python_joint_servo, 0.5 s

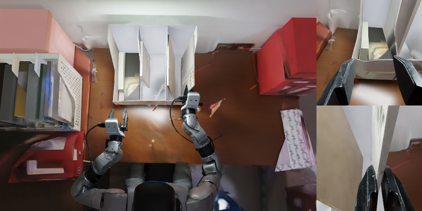R joints -37 -26 21 -2 49 24 -35, 435 -122 148, 97 2 -24, -1 -99 -11, 5. L joints -8 52 -14 -41 -65 22 47, 327 161 153, 97 -2 -25, 0 -99 11, 45. Camera 159 -3 1176, 19 0 -98, 1 -100 0
right.servo_j([-0.643, -0.447, 0.371, -0.027, 0.861, 0.419, -0.615])
right.gripper.move(0.005)
left.servo_j([-0.134, 0.907, -0.248, -0.712, -1.127, 0.384, 0.813])
left.gripper.move(0.045)

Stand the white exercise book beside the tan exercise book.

right.servo_j([-0.616, -0.454, 0.361, -0.092, 0.876, 0.464, -0.645])
right.gripper.move(0.044)
left.gripper.move(0.046)
